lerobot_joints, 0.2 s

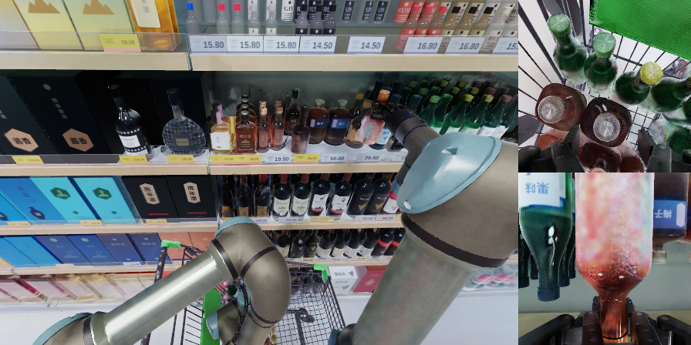R joints 58 -70 107 -217 -57 1, 727 -427 1539, 100 4 0, -4 100 0, 26. L joints 33 -5 110 -193 -92 11, 325 38 664, -5 3 -100, 92 39 -3, 63. Camera 5 13 1871, 75 -4 -66, -4 -100 1
{"right_j1.pos": 58.1, "right_j2.pos": -70.1, "right_j3.pos": 106.7, "right_j4.pos": -217.0, "right_j5.pos": -56.5, "right_j6.pos": 0.9, "right_grip.pos": 29, "left_j1.pos": 33.2, "left_j2.pos": -5.1, "left_j3.pos": 110.4, "left_j4.pos": -192.9, "left_j5.pos": -91.7, "left_j6.pos": 11.2, "left_grip.pos": 72}

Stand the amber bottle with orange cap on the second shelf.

{"right_j1.pos": 58.0, "right_j2.pos": -67.5, "right_j3.pos": 108.2, "right_j4.pos": -221.1, "right_j5.pos": -56.4, "right_j6.pos": 0.9, "right_grip.pos": 0, "left_j1.pos": 33.0, "left_j2.pos": -2.0, "left_j3.pos": 107.2, "left_j4.pos": -192.9, "left_j5.pos": -91.7, "left_j6.pos": 11.0, "left_grip.pos": 71}
